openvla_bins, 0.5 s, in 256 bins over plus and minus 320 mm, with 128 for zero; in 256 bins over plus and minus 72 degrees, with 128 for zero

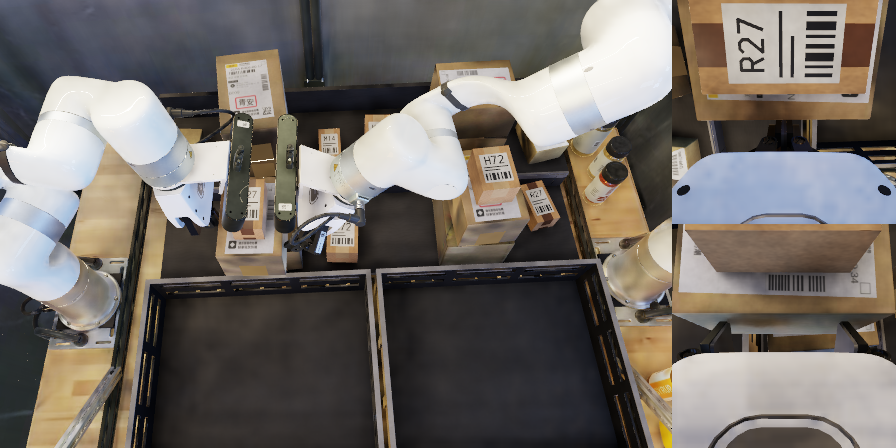R -74 -2 863, -56 37 75, -2 -90 43, 82. L -208 -7 847, 13 44 89, 1 90 -44, 0. Camera 988, -2 -43 -90

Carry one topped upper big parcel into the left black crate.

118 159 113 128 127 127 234 118 160 113 128 128 128 0
